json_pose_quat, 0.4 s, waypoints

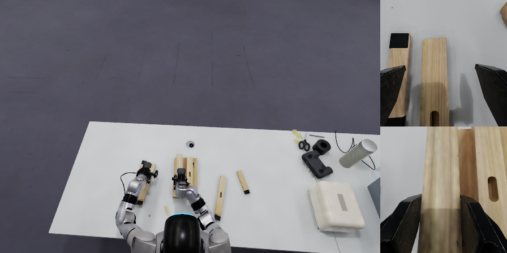R 367 30 75, 70 10 -70, 4 -99 -11, 34. L 404 194 55, 68 -13 -72, -18 -98 1, 70. Camera -97 -5 1207, 57 -1 -82, 2 -100 3
{"right": {"position": [0.367, 0.030, 0.075], "rotation": [0.058, -0.923, 0.004, -0.381], "gripper": 0.034}, "left": {"position": [0.404, 0.194, 0.055], "rotation": [0.039, 0.923, -0.084, 0.374], "gripper": 0.070}}

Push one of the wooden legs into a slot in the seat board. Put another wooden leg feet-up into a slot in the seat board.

{"right": {"position": [0.364, 0.029, 0.058], "rotation": [0.007, -0.926, -0.005, -0.377], "gripper": 0.000}, "left": {"position": [0.403, 0.202, 0.054], "rotation": [0.030, 0.924, -0.075, 0.374]}}
